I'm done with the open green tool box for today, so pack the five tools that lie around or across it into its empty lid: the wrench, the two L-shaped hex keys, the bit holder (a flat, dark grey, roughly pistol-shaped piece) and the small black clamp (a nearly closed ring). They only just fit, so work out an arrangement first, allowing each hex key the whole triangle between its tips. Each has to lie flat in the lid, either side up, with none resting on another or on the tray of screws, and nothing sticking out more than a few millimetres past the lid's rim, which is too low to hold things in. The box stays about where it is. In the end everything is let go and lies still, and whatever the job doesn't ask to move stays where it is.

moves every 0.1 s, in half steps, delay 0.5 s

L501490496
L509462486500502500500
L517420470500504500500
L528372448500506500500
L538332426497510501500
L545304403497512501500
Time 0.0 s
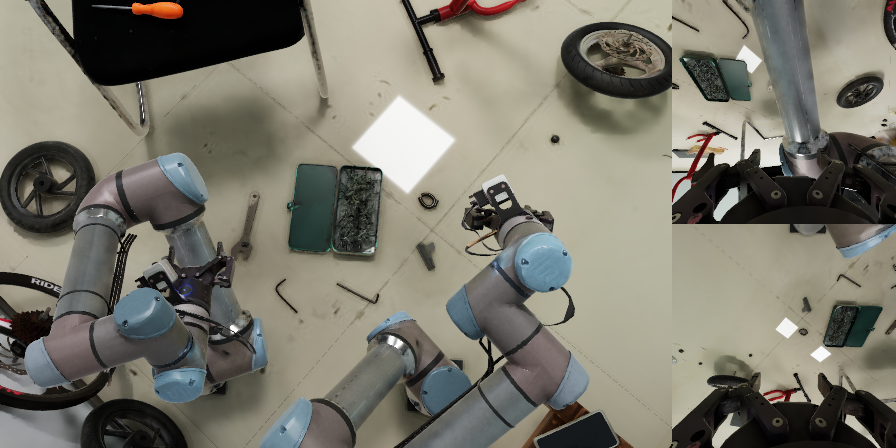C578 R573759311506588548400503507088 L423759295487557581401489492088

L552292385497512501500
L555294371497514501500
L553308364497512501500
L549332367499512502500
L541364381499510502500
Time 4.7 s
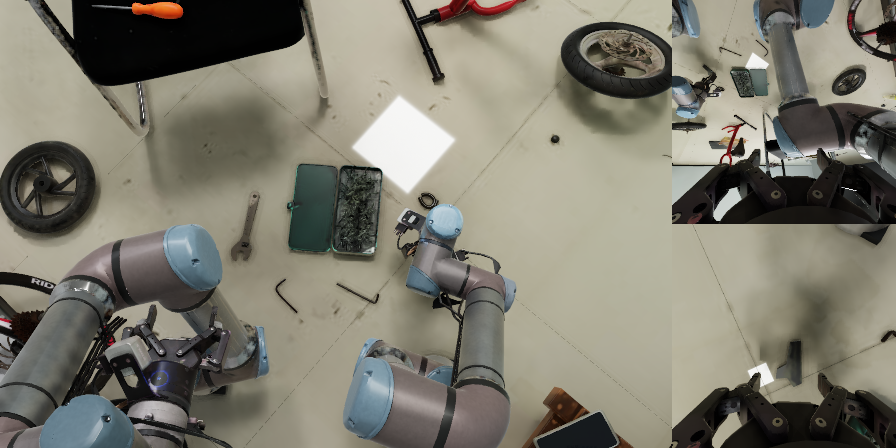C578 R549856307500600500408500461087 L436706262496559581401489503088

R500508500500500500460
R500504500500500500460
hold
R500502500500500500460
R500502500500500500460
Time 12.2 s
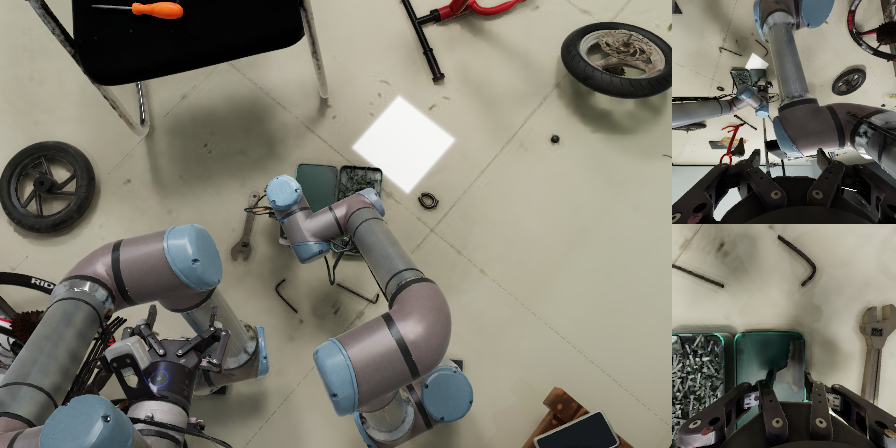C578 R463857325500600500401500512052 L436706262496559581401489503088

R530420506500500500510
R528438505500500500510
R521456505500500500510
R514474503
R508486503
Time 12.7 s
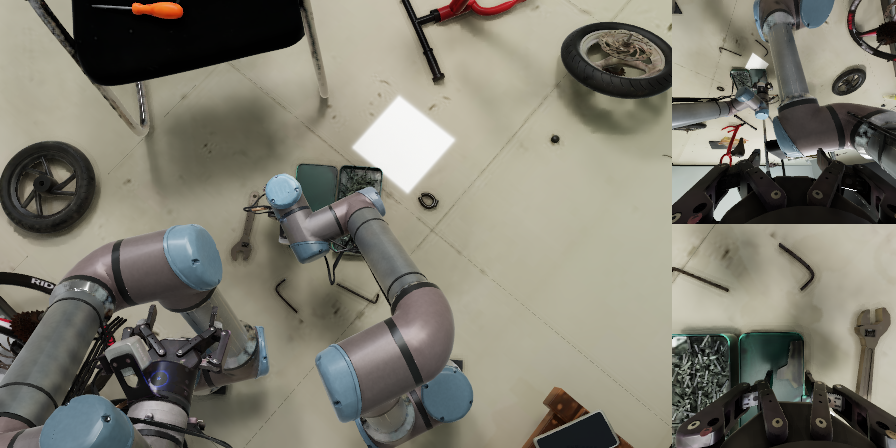C578 R464852325500600500401500512053 L436706262496559581401489503088

R506492502
R504494501
R502496501
hold
hold
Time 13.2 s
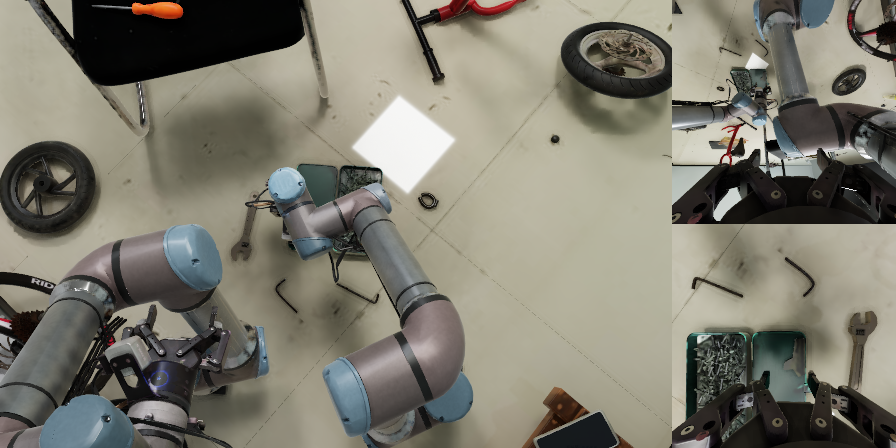C578 R467844325500600500401500512063 L436706262496559581401489503088

hold
hold
hold
R503502503500504500500
R516502510500512500500
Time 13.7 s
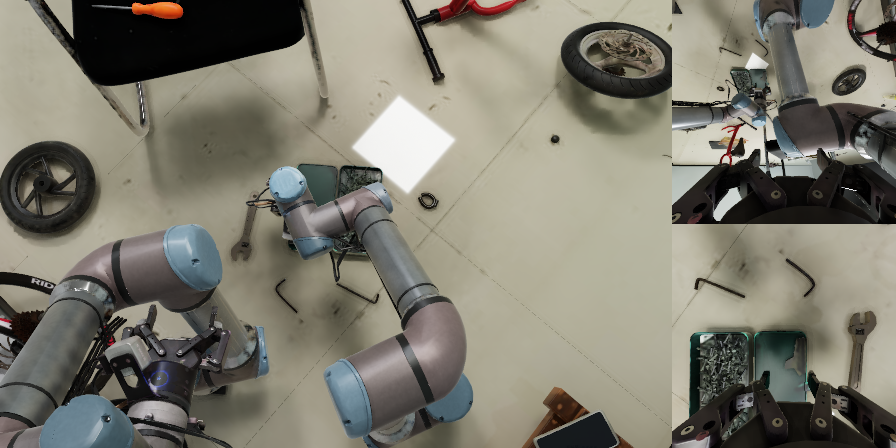C578 R467843325500600500401500512063 L436706262496559581401489503088

R535506520500526500500
R561508531500544500500
R587512542500562500500
R612514551500580500500
R635516556500594500500
R656518557500608500500
R671520556500620500500
R685522552500628500500
R694522545500634500500
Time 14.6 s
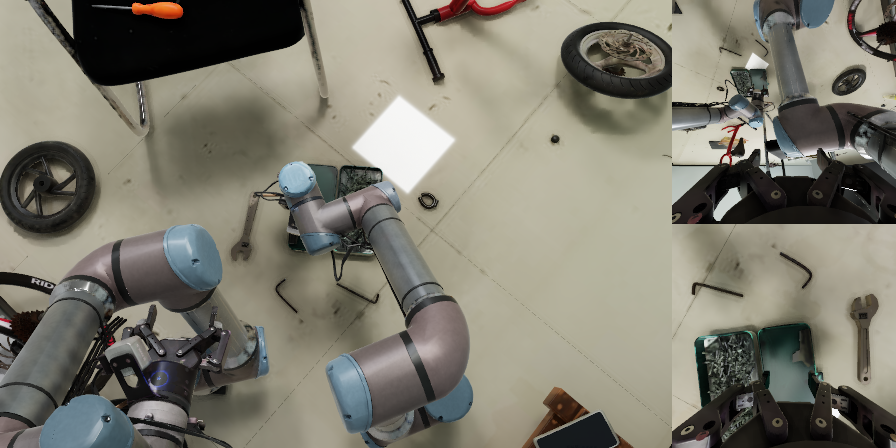C578 R473844329500600500404500528063 L436706262496559581401489503088

R699522536500638500500
R700522528500638500500
R697522518500636500500
R690522507500632500500
R680520500502624501500
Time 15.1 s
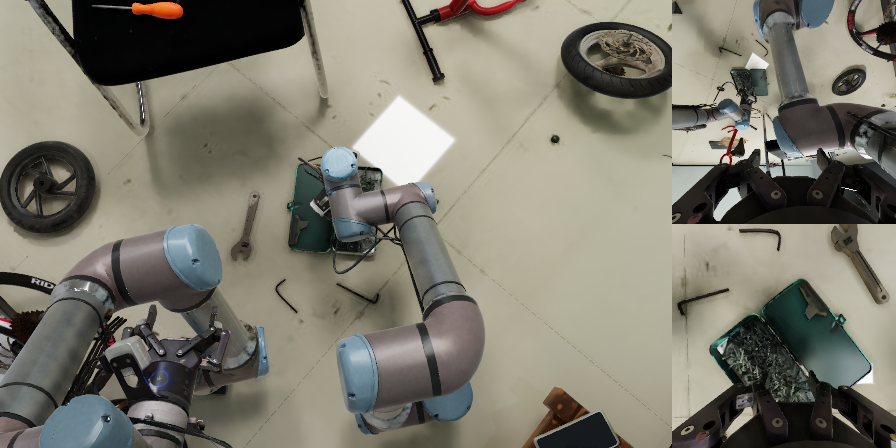C578 R497846338501600500434500575063 L436706262496559581401489503088

R665518493502616501500
R646516488502604501500
R623514485500590500500
R600512485500572500500
R572508488500552500500
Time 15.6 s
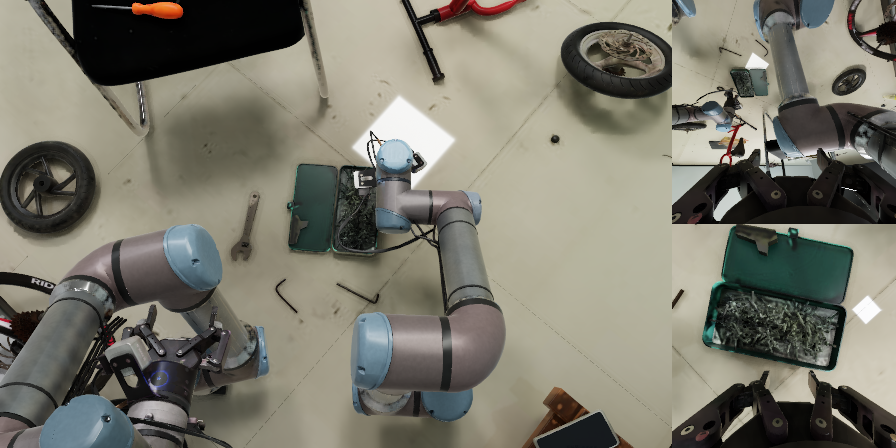C578 R526850342500600500498500600063 L436706262496559581401489503088

R545506492500534500500
R527504494500520500500
R514502496500510500500
R507502498
hold
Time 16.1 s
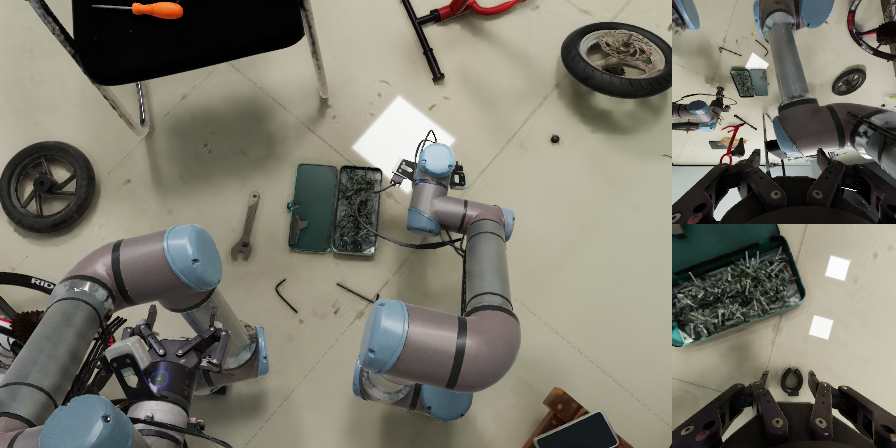C578 R547852341500600500548500588063 L436706262496559581401489503088

hold
hold
hold
hold
R498512499
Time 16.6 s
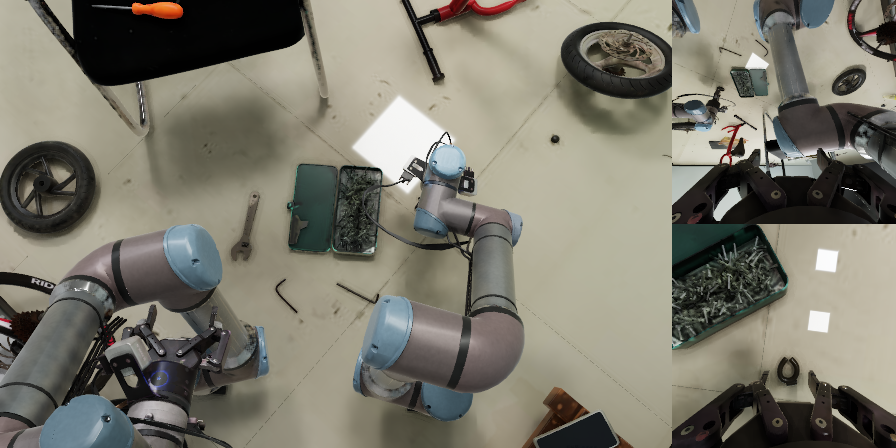C578 R551852340500600500558500582063 L436706262496559581401489503088

R497524501500496500500
R497532503
R497540503
R497542503
R496536501
R497528501
R498518499500498500460
R498510499500498500460
R498506499500498500460
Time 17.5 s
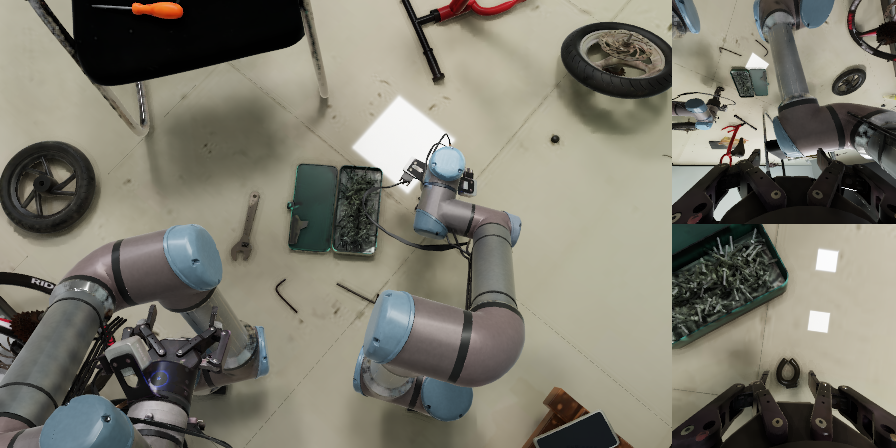C578 R552856340500600500557500582063 L436706262496559581401489503088

R498504499
R498502499500500500460
R498502499500500500460
R498502499498500499460
R498502499497500501460
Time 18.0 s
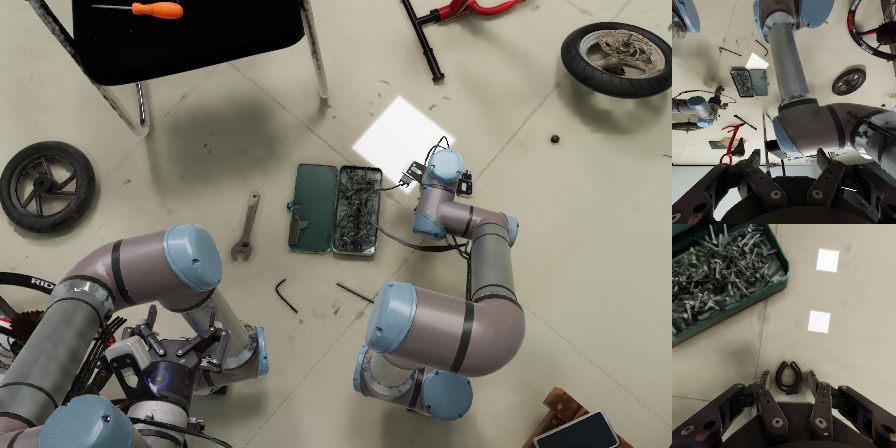C578 R551859340500600500557500582055 L436706262496559581401489503088

hold
hold
hold
hold
R497488497
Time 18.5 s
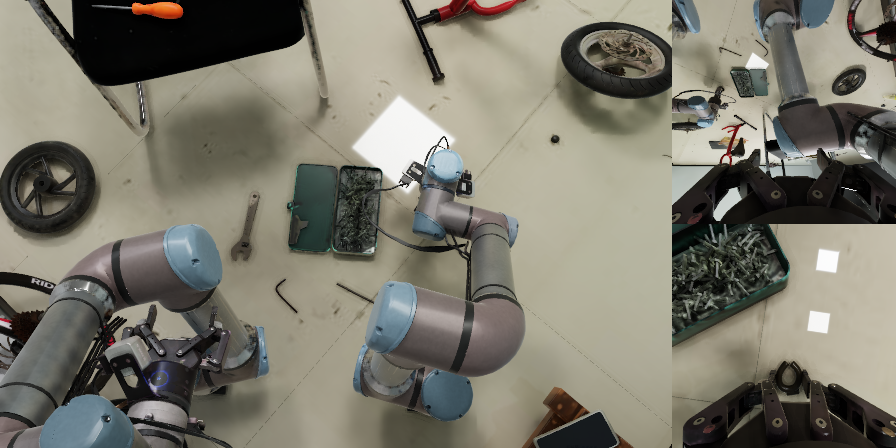C578 R551859341500600501557499582043 L436706262496559581401489503088

R499474497
R497452497
R496432501
R485424501
R474424502
R475442500
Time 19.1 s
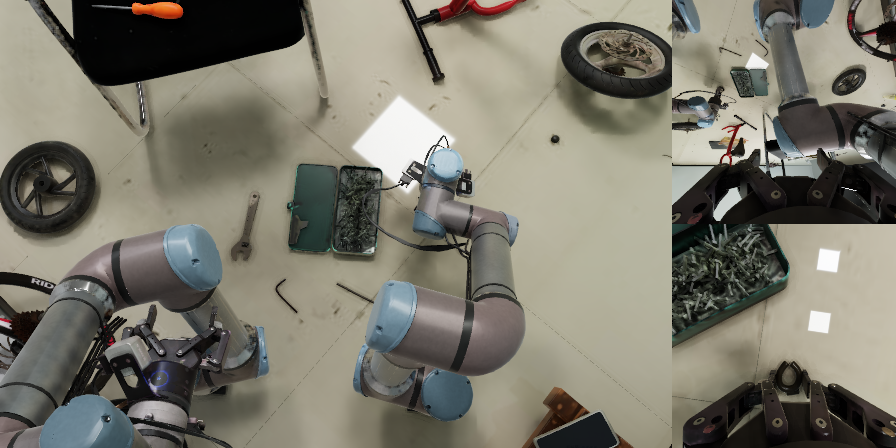C578 R551859340500600500557500582043 L436706262496559581401489503088

R481460500
R489474501
R493486502
R497490501
R497494501
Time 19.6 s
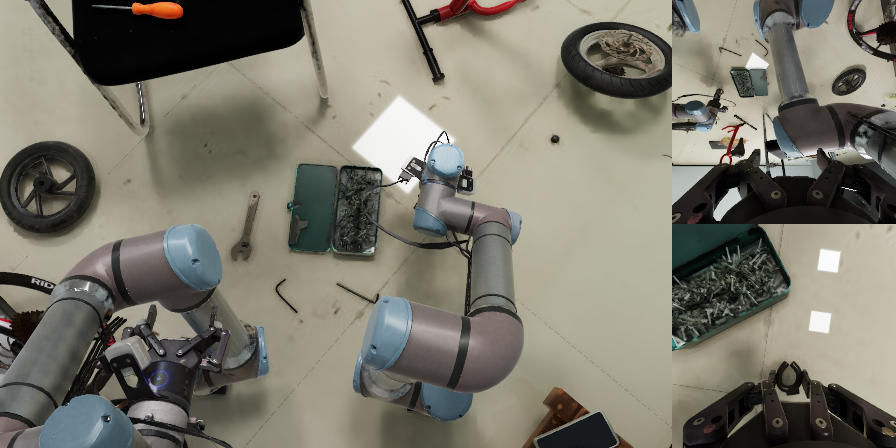C578 R550851340500600499557501582043 L436706262496559581401489503088

hold
hold
hold
hold
hold
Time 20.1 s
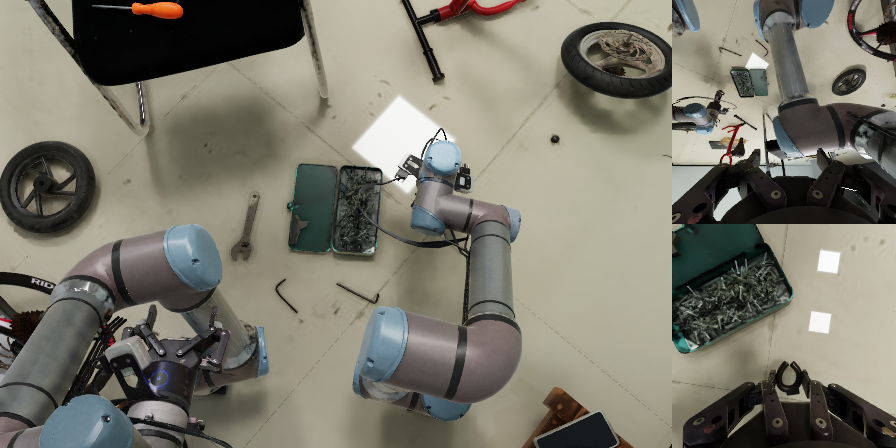C578 R548847340500600499557501582043 L436706262496559581401489503088

R490502503500494500490
R460502512500476500490
R412502523500450500490
R354502533500422500490
R299504533500394500490
R248506526500370500490
R292504516500394500490
R269506502500384500490
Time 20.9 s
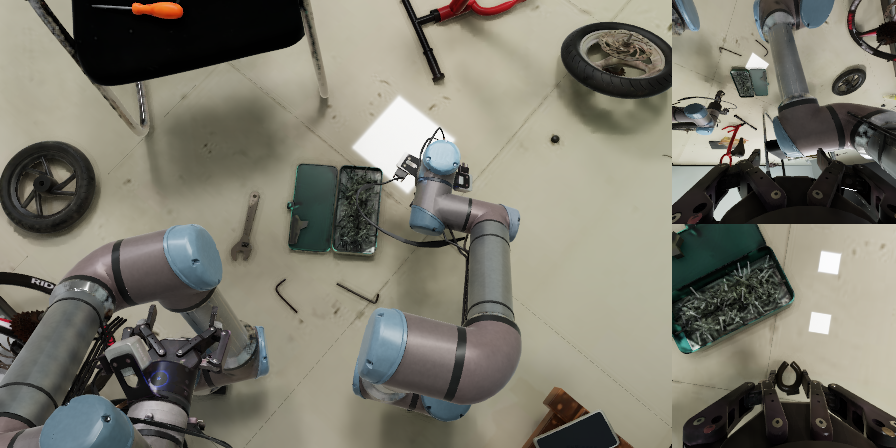C578 R546847341500600500554501584043 L436706262496559581401489503088

R254508484500380500490
R234510469500372500490
R289508468500398500490
R297508458500404500490
R325508455500416500490
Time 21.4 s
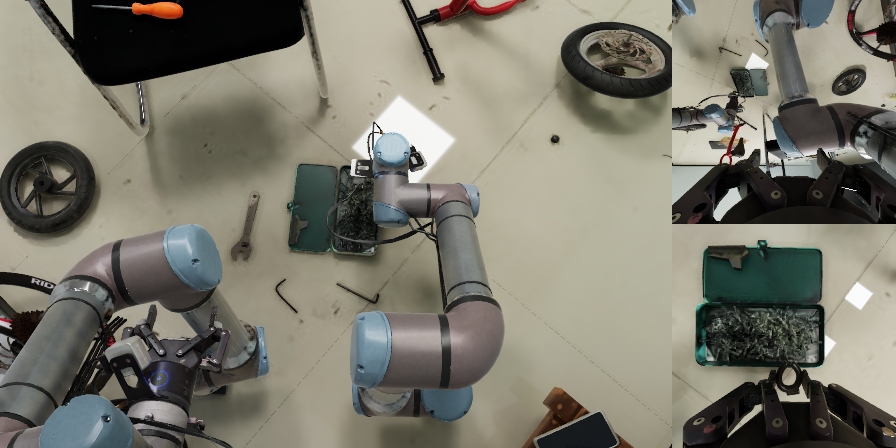C578 R518847345500600500505500600043 L436706262496559581401489503088

R358508458500432500490
R399506468500452500490
R439504479500470500490
R468504489500484500490
R485502495498492499490
